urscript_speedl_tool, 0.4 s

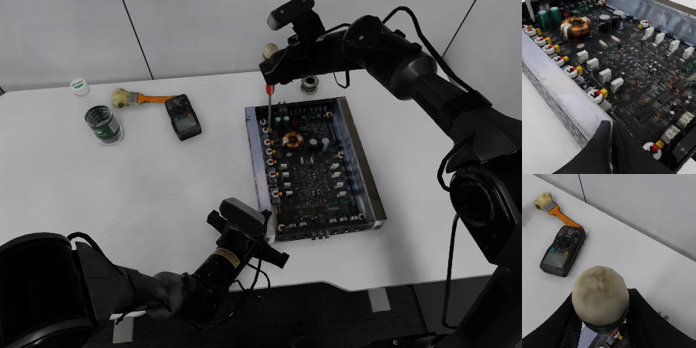R 22 462 490, -59 63 51, 70 7 71, 28. L 7 638 257, 47 45 76, 85 0 -53, 0. Camera 700, 0 87 49, 100 0 0

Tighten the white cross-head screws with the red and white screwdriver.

speedl(in_tool([-0.015, -0.013, 0.018, 0.50, -0.02, -0.47]), a=5) # right
rq_move(255) # right
speedl(in_tool([0.000, 0.000, 0.000, 0.00, 0.00, 0.00]), a=5) # left
rq_move(255) # left
